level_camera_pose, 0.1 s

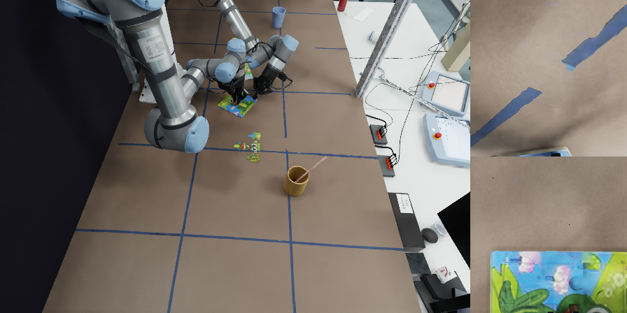R 5 981 1023, 0 100 0, -83 0 56, 21. L 99 985 1053, -51 76 -40, 61 0 -79, 0. Camera 1004, 0 82 57, 100 0 0
R501745506500600500417500556021 L525746513449576460561500421000

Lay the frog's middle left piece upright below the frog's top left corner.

R501747505500600500417500556021 L525747514449576460562500421000
